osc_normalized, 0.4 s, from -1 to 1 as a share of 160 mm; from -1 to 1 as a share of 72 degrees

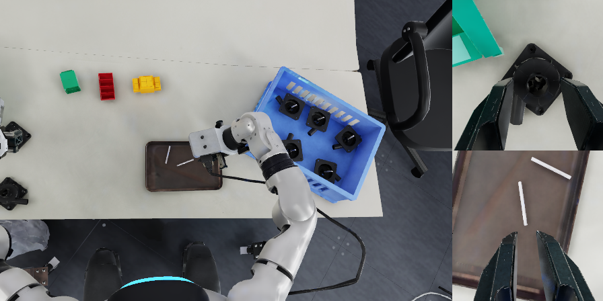R 301 -104 34, -15 52 -84, 97 23 -3, 15. L 356 303 31, 41 -2 -91, -6 -100 0, 39. Camera 141 3 860, 20 -19 -96, -6 -98 18

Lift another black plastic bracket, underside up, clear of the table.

[-0.002, 0.002, -0.001, 0.000, 0.000, 0.000, 0.64, 0.000, 0.000, 0.000, 0.000, 0.000, 0.000, 0.02]
